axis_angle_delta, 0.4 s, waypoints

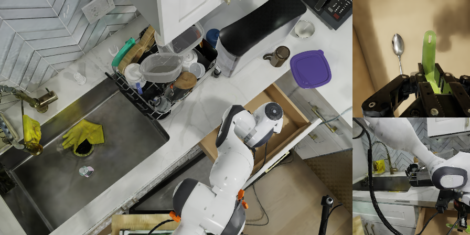R 526 -334 172, -1 4 -100, 88 47 1, 22. Camera 256 -7 1642, 21 0 -98, 0 -100 0

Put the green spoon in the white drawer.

position: 0.1 -0.5 -7.3; rotation: -0.19 -0.07 0.98 9.2; gripper: 0.0
